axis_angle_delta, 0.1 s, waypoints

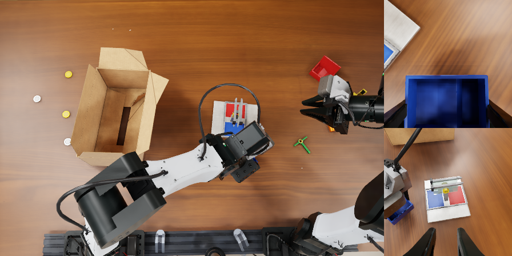R 300 -245 200, 25 78 -57, 95 -31 0, 20. L 211 -111 45, 15 -36 -92, -85 -53 7, 60. Camera 32 32 908, 30 -1 -95, -2 -100 0

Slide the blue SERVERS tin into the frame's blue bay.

right position: 0.0 0.0 0.0; rotation: -0.32 -0.23 0.92 0.6; gripper: 2.0
left position: 2.4 0.1 2.1; rotation: -0.05 -0.04 1.00 19.5; gripper: 4.8
